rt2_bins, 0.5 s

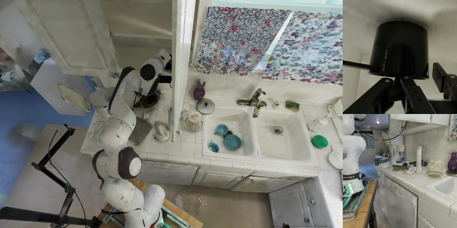R 715 355 738, 79 31 -53, -42 90 -10, 33. Camera 5 -142 1517, 45 27 -85, 52 -85 0

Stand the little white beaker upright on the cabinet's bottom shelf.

0 88 116 145 120 129 132 158
